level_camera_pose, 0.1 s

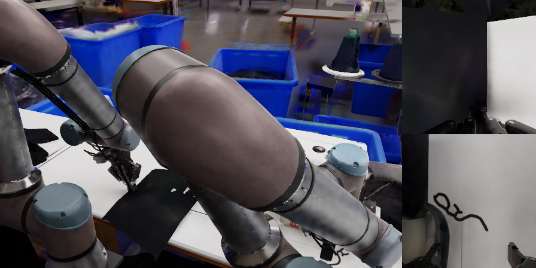R 327 657 636, 9 98 20, -41 22 -89, 88. L -235 690 923, 27 95 -13, -86 30 40, 9. Camera 713, 0 47 88, 100 0 0
R582664409509598520459522411088 L441672481527595487414530540009

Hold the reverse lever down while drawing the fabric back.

R582664409509598520459522411087 L439672477527595487415530543000
